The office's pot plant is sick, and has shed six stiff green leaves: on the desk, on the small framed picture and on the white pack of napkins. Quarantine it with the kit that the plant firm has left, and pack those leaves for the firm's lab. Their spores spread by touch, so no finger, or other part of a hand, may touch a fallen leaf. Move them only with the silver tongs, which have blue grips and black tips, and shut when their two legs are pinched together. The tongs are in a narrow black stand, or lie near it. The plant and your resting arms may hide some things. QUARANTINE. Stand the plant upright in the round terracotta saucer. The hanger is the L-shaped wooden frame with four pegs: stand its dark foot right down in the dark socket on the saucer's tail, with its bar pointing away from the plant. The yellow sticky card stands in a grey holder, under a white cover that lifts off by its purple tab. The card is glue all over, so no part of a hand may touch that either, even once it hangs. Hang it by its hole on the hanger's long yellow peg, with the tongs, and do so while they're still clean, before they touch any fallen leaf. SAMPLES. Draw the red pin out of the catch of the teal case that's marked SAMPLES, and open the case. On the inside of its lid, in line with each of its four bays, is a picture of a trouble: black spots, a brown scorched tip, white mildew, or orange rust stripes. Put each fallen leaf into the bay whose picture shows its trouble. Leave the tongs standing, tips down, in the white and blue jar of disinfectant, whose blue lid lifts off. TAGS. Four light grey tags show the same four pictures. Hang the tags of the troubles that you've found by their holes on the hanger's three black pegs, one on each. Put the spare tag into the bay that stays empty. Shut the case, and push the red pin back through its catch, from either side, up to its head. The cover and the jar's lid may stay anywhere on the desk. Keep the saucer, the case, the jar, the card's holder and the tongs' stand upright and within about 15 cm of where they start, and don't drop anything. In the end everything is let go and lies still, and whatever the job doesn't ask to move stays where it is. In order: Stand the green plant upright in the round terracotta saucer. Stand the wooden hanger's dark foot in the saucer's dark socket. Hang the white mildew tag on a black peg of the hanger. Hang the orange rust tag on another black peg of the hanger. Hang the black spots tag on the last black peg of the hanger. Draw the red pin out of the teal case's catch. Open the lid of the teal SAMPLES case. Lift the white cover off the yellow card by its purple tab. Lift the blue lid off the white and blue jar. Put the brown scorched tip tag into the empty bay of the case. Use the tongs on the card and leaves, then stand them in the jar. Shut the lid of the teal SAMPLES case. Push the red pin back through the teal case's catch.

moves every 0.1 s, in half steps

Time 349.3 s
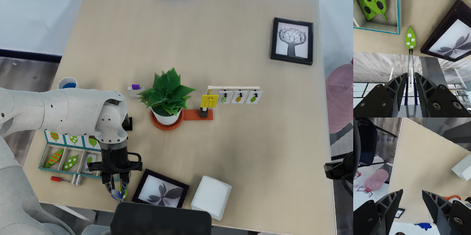C564 R602695311492594533402499478043e601599219 L458726294504572431600498503018e406628311

L500500500500500500492
L500500500500500500492
L500490500
L500480500
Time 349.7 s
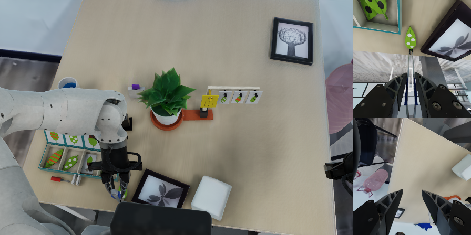C564 R602695311492594533402499478043e601599219 L458725294504572431600498503018e405628311

L500474500
L500474500
L500484500
L500494500
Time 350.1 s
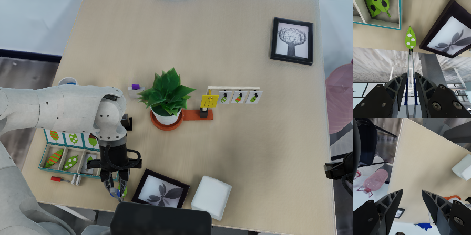C564 R602695311492594533402499478043e601599219 L458721295504572431600498503018e404625310

hold
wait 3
L502488500504492500490
L506478499508482499490
L506474499508480499490
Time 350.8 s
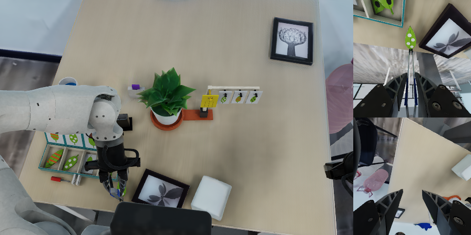C564 R602695311492594533402499478043e601599219 L459719294509574434599498511018e400623307

L499476506506480499490
L493476513506478499490
L491478517508478499490
L489484517506478499490
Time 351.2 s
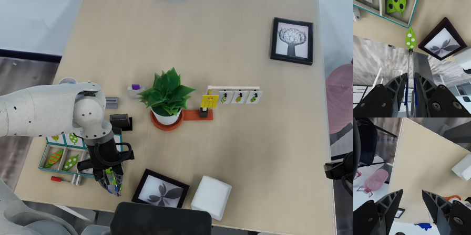C564 R602695311492594533402499478043e601599219 L458715296518577439597497524018e394621300

L486488519504476500490
L484488521504474500490
L489492515504484498490
L489494515502484500490
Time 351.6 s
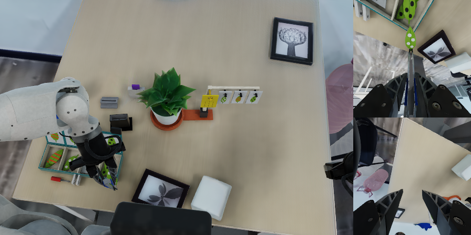C564 R602695311492594533402499478043e601599219 L455712300528579445591496541018e387622292

L486496519502478500490e482498471
L482494524502476500490
L480494524502474502490
L480496524502472502490
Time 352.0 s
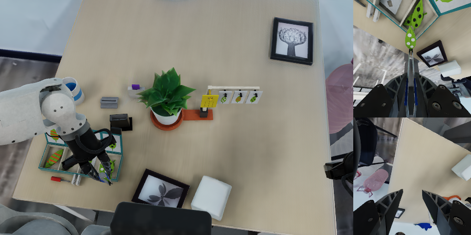C564 R602695311492594533402499478043e601599219 L452711303535579450584496554018e383622287

L484496521502474500490
L484498523500474500490
L482498524500470502490
L484498521500474502490
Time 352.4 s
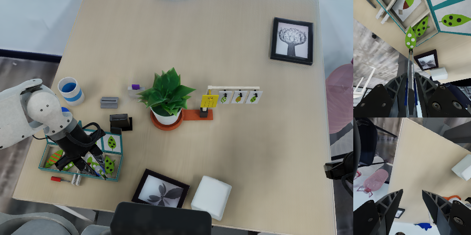C564 R602695311492594533402499478043e601599219 L448711308545580459570497571018e378626278

L484498519500476500490
L480498524500470502490
L484498519500476502490
L484498519500476502490
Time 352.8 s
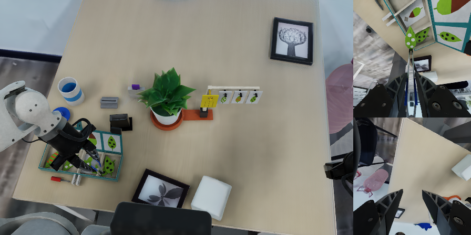C564 R602695311492594533402499478043e601599219 L445710312551580468556498583018e376631271

L480500522498470502490
L485500517500476502490
L486500519500476502490
L482498522498470502490
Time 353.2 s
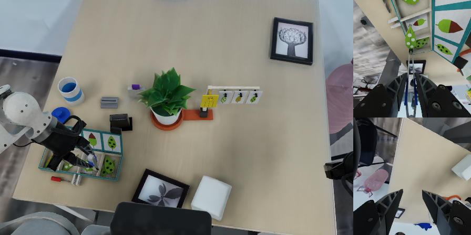C564 R602695311492594533402499478043e601599219 L441710315555580477539500592018e374636264

L485500517500478502490
L486500519502476502490
L482500524500468502490
L487498515500478500490
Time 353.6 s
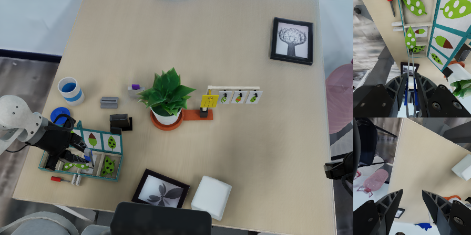C564 R602695311492594533402499478043e601599219 L438711318557581486521502598018e374642257

L487498515500478502490
L482500520500468502490e499512470
L487500515500478502490e500502480
L485504509498478502490
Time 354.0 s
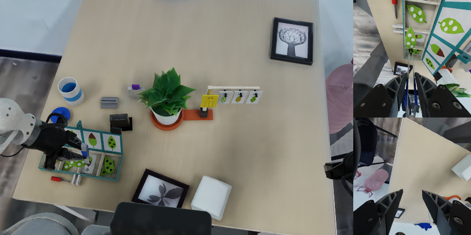C564 R602695311492594533402499478043e601599219 L435711322557582497502502600018e374645251

L481502518500468502490
L487500513502478500490
L487500513502480500490e502500480
L480502520500468502490e502500472
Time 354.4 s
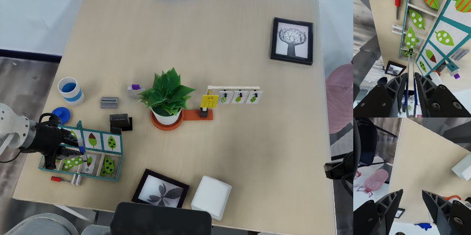C564 R602695311492594533402499478043e601599219 L432711325557582508483502598018e375648246

L475506518500462502490
L477504516502462500490
L479504516502464498490
L479502518504466498490
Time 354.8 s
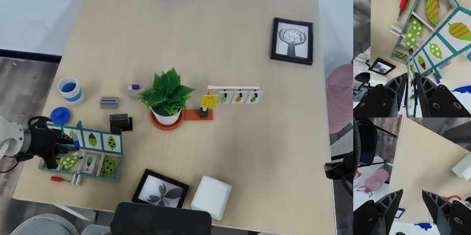C564 R602695311492594533402499478043e601599219 L427712329552582524456501590018e376651238

L487500511502478498490e504500480
L489500511504480498490e504496480
L483506509504476500490
L485506507502478498490
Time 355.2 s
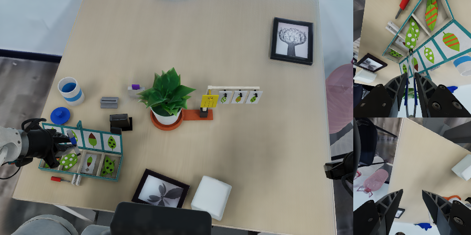C564 R602695311492594533402499478043e601599219 L424713331549580535442500581018e378653232

L487504507502480496490
L487504509504478498490
L489504507504480498490
L492502505504484496490
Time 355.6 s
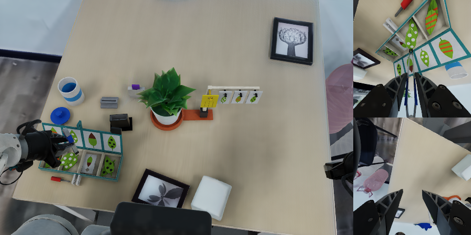C564 R602695311492594533402499478043e601599219 L422713333545578543431500572018e381656228

L490504505504486498490e507500483
L490504505504486498490e505498486
L490504501502488498490
L492504501502488498490
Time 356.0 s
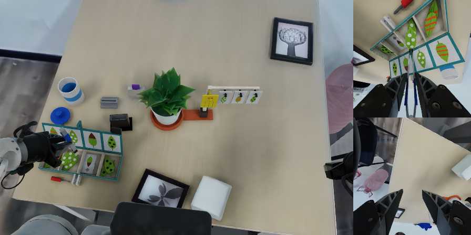C564 R602695311492594533402499478043e601599219 L420714334542577549424500565018e382657225

L492506503502488498490
L494502502502492498490
L496504502502494498490
L498506502
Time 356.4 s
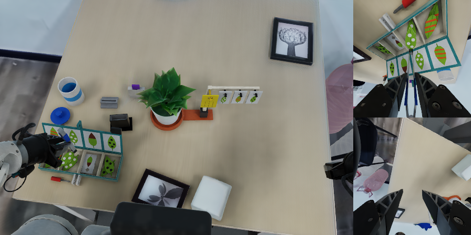C564 R602695311492594533402499478043e601599219 L419715334540576552420501560018e384659223

L500508500
L498508502502498500490
L494510502
L494510502500496500490
